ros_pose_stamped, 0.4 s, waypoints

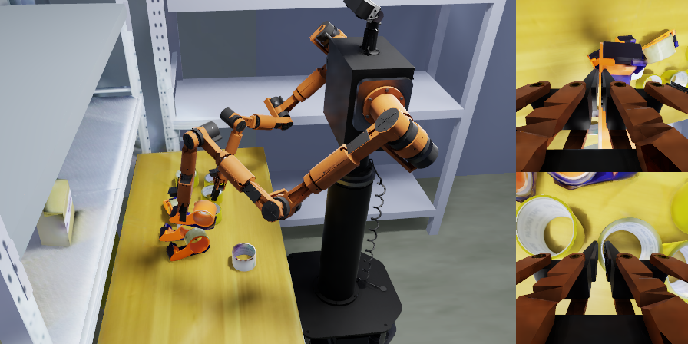R 491 -169 49, 34 5 -94, 16 -99 1, 8. L 594 120 192, 16 -16 -97, -17 -98 13, 4. Camera 478 1312 1173, -9 -82 -56, -99 11 0
right_pose: {position: {x: 0.4907, y: -0.1686, z: 0.0490}, orientation: {x: -0.981, y: -0.081, z: -0.174, w: 0.012}}
right_gripper: {position: 0.0083}
left_pose: {position: {x: 0.5941, y: 0.1195, z: 0.1922}, orientation: {x: 0.990, y: -0.081, z: 0.085, w: 0.073}}
left_gripper: {position: 0.0036}

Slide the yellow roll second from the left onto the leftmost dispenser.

right_pose: {position: {x: 0.4884, y: -0.1695, z: 0.0822}, orientation: {x: -0.982, y: -0.080, z: -0.172, w: 0.018}}
right_gripper: {position: 0.0000}
left_pose: {position: {x: 0.5943, y: 0.1152, z: 0.1938}, orientation: {x: 0.990, y: -0.079, z: 0.086, w: 0.073}}
left_gripper: {position: 0.0000}
